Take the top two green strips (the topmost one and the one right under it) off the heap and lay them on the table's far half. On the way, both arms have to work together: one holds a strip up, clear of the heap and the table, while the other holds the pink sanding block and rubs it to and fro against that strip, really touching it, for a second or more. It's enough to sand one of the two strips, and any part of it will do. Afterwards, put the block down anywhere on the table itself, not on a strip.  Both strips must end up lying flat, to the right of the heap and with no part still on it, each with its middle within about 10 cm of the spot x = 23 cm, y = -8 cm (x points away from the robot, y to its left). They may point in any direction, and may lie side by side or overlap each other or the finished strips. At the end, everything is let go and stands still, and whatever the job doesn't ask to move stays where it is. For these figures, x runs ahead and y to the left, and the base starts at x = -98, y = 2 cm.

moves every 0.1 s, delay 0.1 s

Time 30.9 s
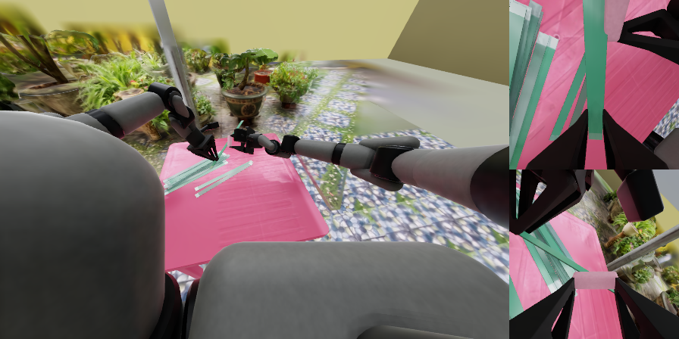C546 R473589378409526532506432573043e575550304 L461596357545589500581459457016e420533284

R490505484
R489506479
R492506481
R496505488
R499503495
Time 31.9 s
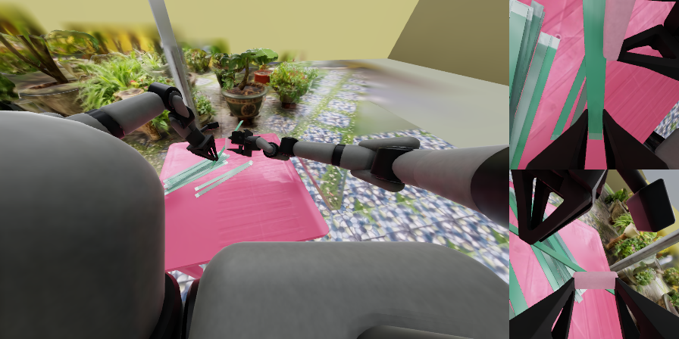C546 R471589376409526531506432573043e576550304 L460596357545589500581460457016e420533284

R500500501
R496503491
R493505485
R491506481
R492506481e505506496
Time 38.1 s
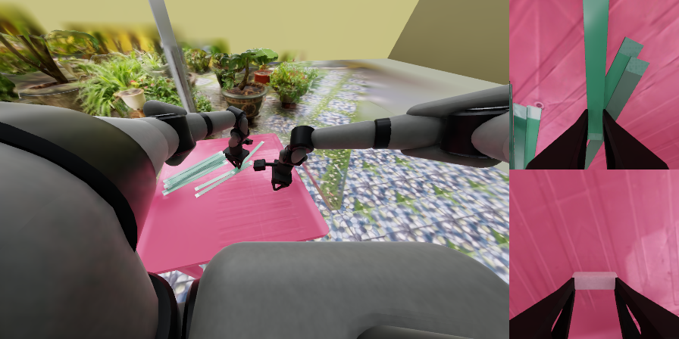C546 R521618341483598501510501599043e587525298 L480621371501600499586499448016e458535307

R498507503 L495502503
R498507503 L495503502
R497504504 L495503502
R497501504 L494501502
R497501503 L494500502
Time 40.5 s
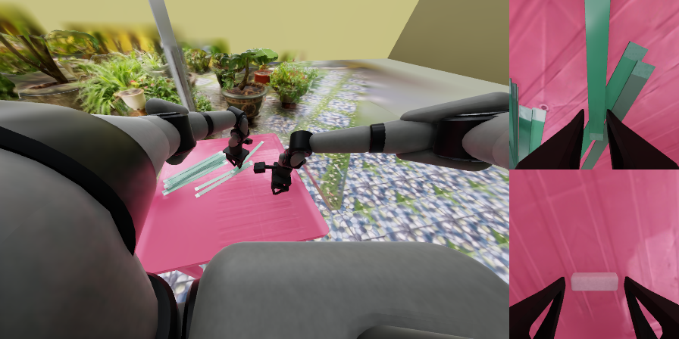C546 R521621341482598502510500599067e587527298 L479622372500600501585500448025e458533307

R509468499 L489465497500501500500
R516466498 L477463496500502501500
R522472494 L465478491499503501500
R524478492 L461491489500503501500
R523483491 L465497491500503501500
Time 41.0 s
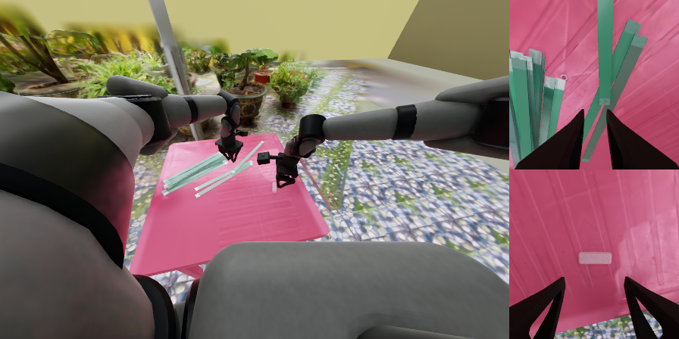C546 R525608341481598503509499600067e591518293 L472609369501600500583500444025e451525303

R524485489 L464498491500503501500e483485486
R524484488 L465496491501504501500e483484485
R524485490 L467493493501504500500
R515491494 L466494493501504500500
R507497497 L464497490500504501500
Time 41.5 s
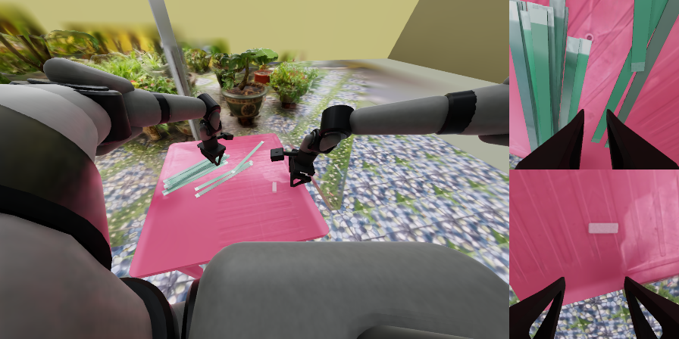C546 R535601336482598502510499599067e597510284 L455610364500600500579500439025e441519296

R502500497 L466497490500503501500
R502500497 L466496491501504501505
R502500498 L466496491501505500505
R502500498 L465496491500504500500
R502500498 L464496491500503501500
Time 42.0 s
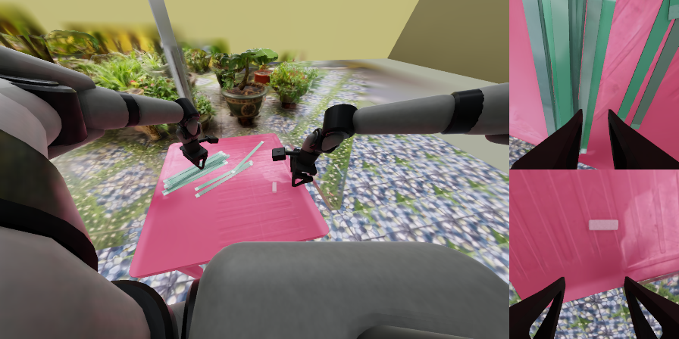C546 R535600336482598502510500599067e597510283 L438609359500600500574500433029e434515289

L465496490500504501500
L466497490500504501500
L468501490500503500500e486500485
L471503492501503500500e487503488
L475506492
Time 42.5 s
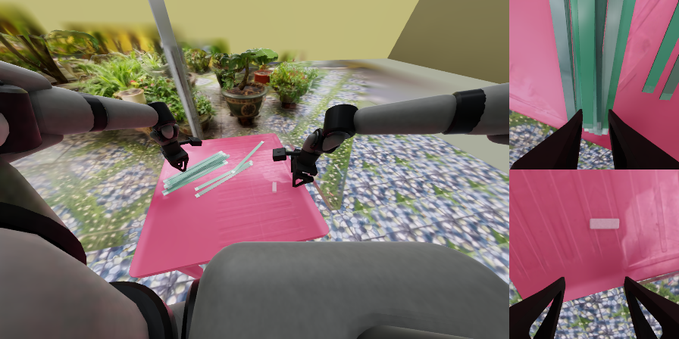C546 R536600335482598502510500599067e597510283 L421608355498600501569502428029e428513282

L481508491499502500500
L489506494
L495508497
L498511498
L498512499
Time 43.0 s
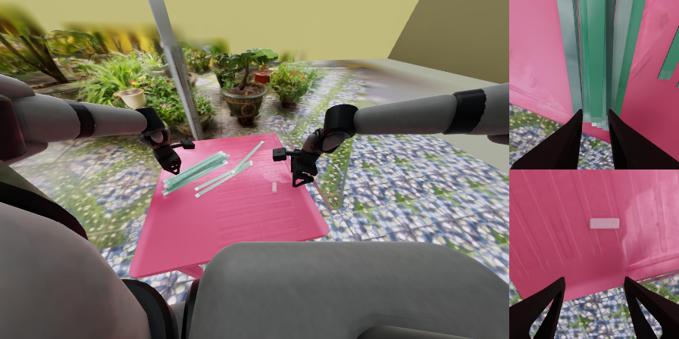C546 R536600335482598502511500599067e598510283 L416611353499600501568501426029e426514280

L498510500
L498508502
L499508502
L499508502
L499506503
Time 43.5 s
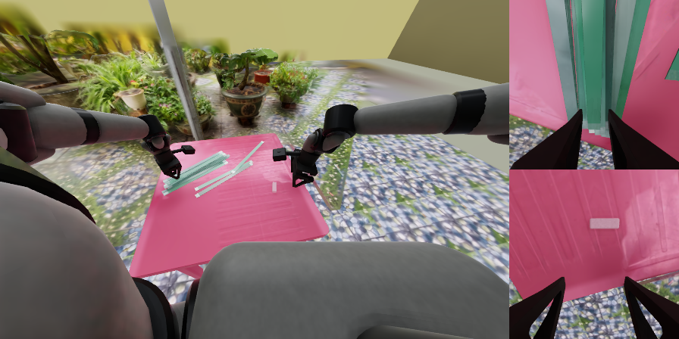C546 R536600335482598502511500599067e598510283 L415616351499600499568500427029e426516281

L500503504
L500500504
L500499504
L500499504
L500499504
L500499504
L499499502
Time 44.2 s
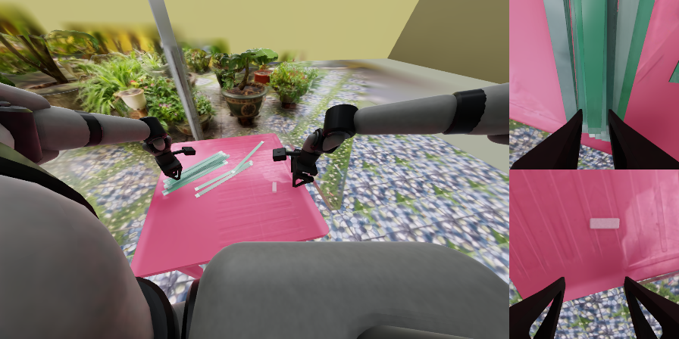C546 R536600335482598502511500599067e598510283 L415617352499600500568500427029e426517281

hold
hold
L499502501
L500504500
L500505500
L501505500
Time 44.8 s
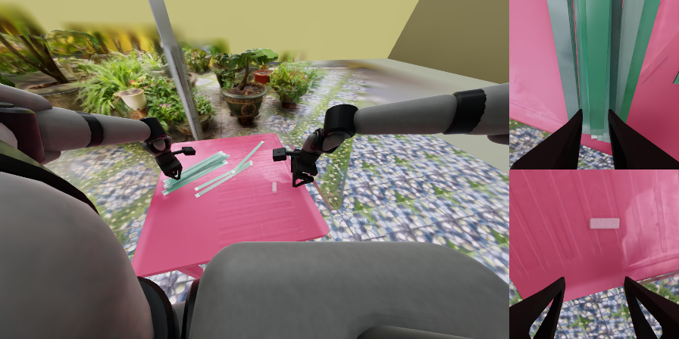C546 R536600335482598502511500599067e598510283 L414618352499600500568501427029e426518282

L501504500
L501504500
L501502500
hold
hold
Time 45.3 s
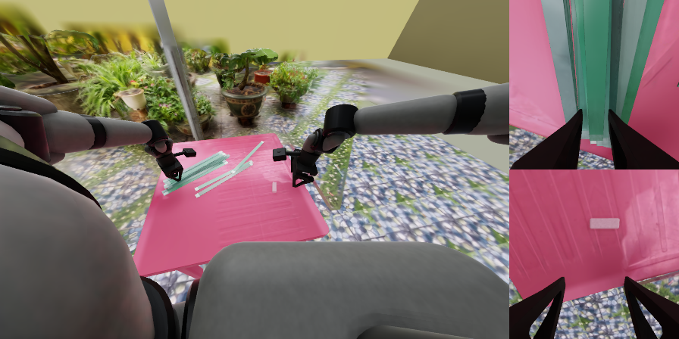C546 R536600335482598502511500599067e598510283 L414620352499600500568501427029e426519282

hold
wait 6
L500500500500500500470
L500499500500500500470
L500500500500500500484
L500500500500500500484
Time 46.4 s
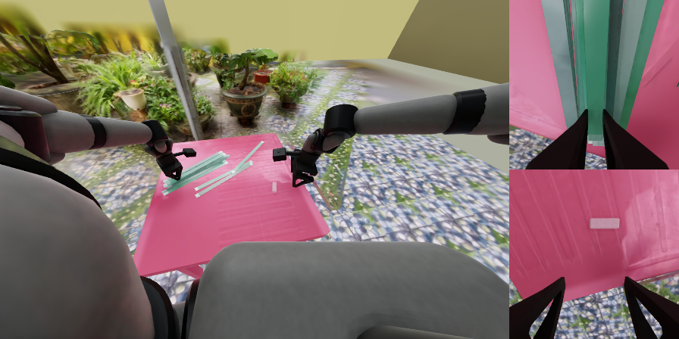C546 R536600335482598502511500599067e598510283 L414620352499600500568501427016e426519282

L500500500500500500484
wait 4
L500488500
L500475500
L512472505500498500490
L522476508499496500490
L526486506498497499490
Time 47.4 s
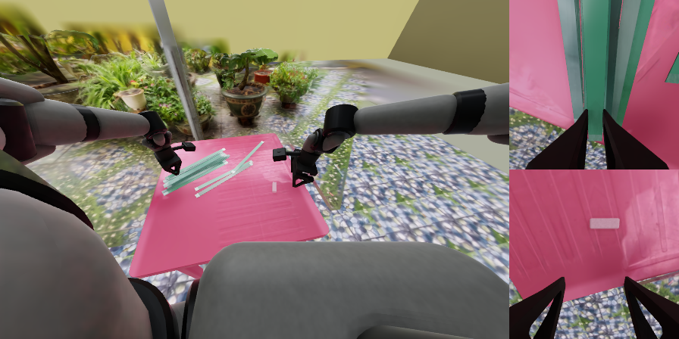C546 R536600335482598502511500599067e598510283 L416612354497600501569503428016e426515281

L533494510499497498490
L534497512500495499490
L536500513500495500490
L537501512499496499490
L536503510498495499490
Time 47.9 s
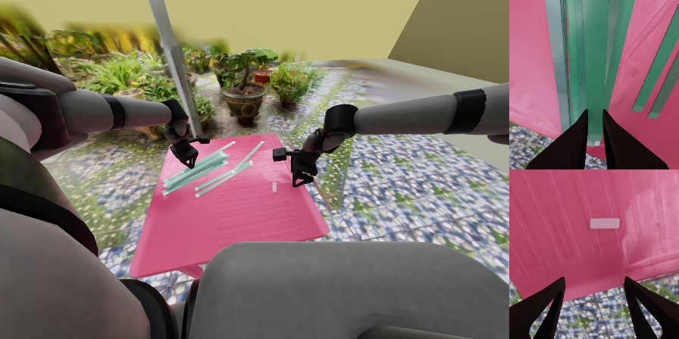C546 R536600335482598502511500599067e598510283 L433609360499600501573502432016e431516287

L535504510499494500490
L522504505499497500490e506510510
L522503504498497499490
L525504505498495500490
L535504510499495500490
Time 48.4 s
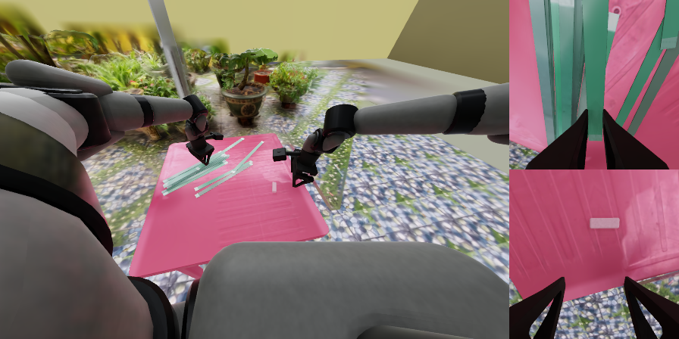C546 R536600335482598502510500599067e598510283 L446609365499600501578501438016e437520294

L527503505
L524503505498497499490
L525503507498495500490
L536503510499495500490
L529504504498498499490
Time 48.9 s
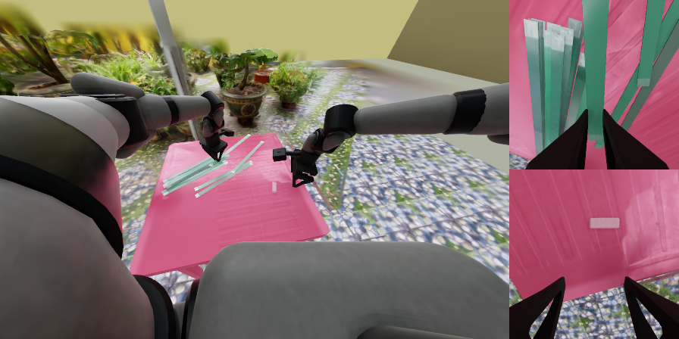C546 R536600335482598502510500599067e598510283 L459609371499600502582502443016e445524300

L521511502498498499490
L516516503498496500490
L517518502498496500490
L520515501
L509508500e513500504
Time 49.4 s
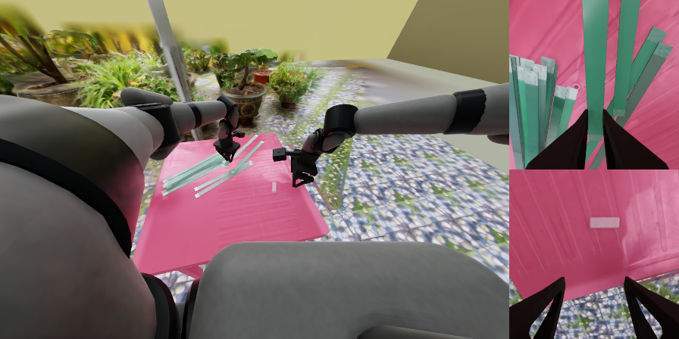C546 R536600335482598502511500599067e598510283 L471614374500600501585500447016e454530305

L501509498e509499502
L500511497
L501508500
L502509499
L501509498
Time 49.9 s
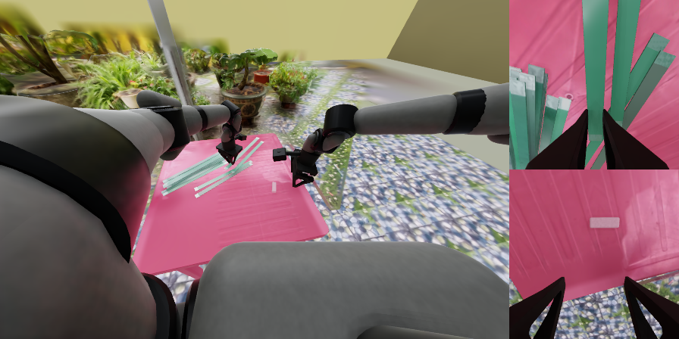C546 R536600335482598502511500599067e598510283 L472618375500600500585500448016e457531307

L499511497
L498510498
L498508499
L499505499
L499503499
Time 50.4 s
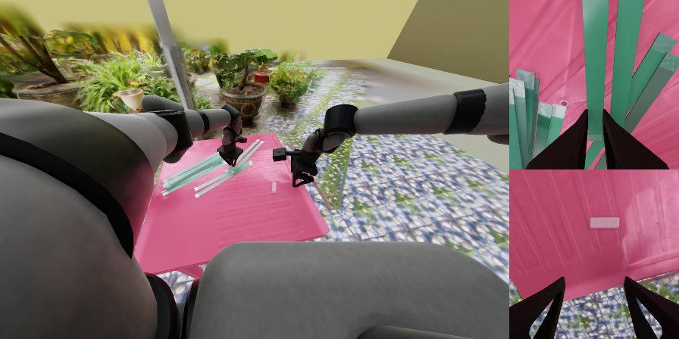C546 R536600335482598502511500599067e598510283 L472622374501600500585499448016e458533307

L499502499
L499502499
L499502499
L499502499
L499502499
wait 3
L500500500500500500514
L500500500500499500511
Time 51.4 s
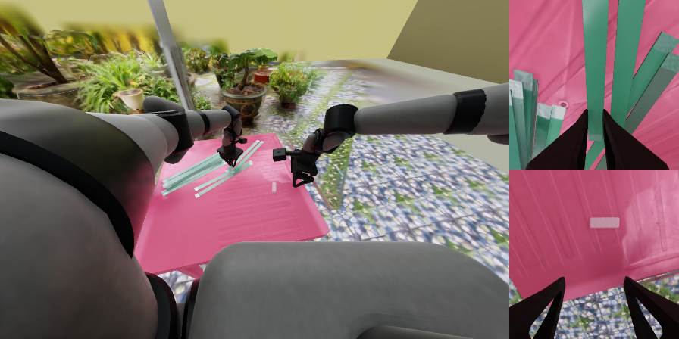C546 R536600335482598502511500599067e598510283 L472622374501600500585499447017e458533307

L500500500500500500509
hold
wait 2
L501486500
L500474500
L497464493500499500508
